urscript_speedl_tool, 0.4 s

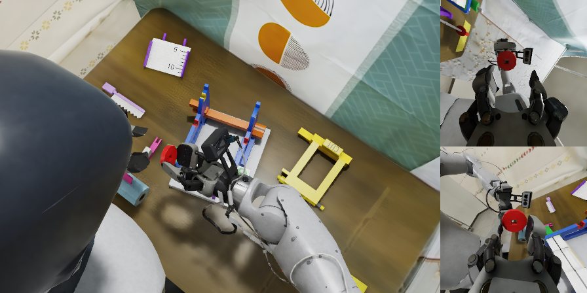R -100 858 278, -88 7 47, 44 52 73, 49. L -158 847 299, 98 -6 -17, 5 -81 59, 67. Camera 1105, 0 94 33, 100 0 0

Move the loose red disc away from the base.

speedl(in_tool([0.024, -0.003, -0.001, 0.01, 0.18, 0.06]), a=5) # right
rq_move(242) # right
speedl(in_tool([0.000, 0.000, 0.000, 0.00, 0.00, 0.00]), a=5) # left
rq_move(111) # left
